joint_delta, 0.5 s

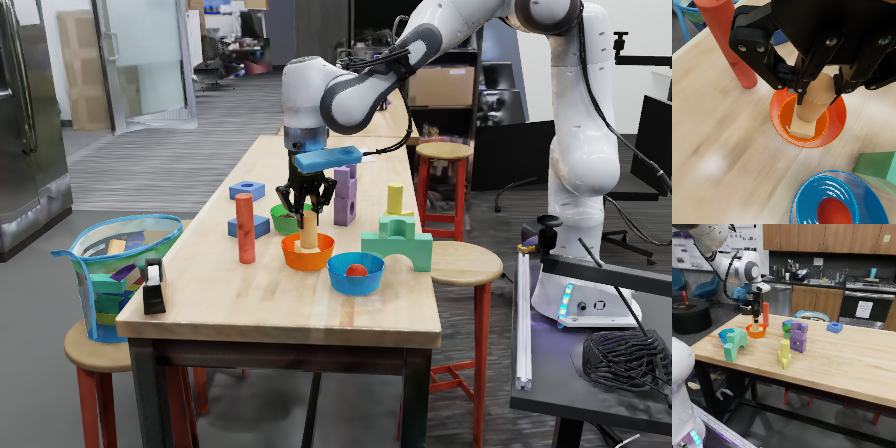R joints 4 7 7 -121 -2 129 57, 553 104 99, -1 -1 -100, -71 -71 1, 32. Camera 202 1276 569, 22 -91 -36, -97 -24 0

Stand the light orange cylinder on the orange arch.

R500500500494500515500523
